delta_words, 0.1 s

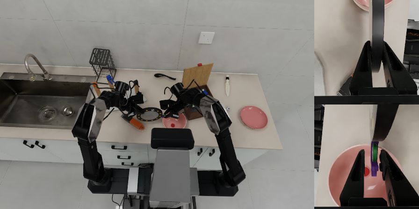R 68 913 500, -56 83 -6, -10 0 99, 19. L -73 851 487, 70 71 7, 10 0 -99, 11. Camera 1051, 1 85 53, 100 -2 0

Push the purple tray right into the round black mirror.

R right 14 down 8 away 3 tipaway 0 open 1 L right 0 close 11
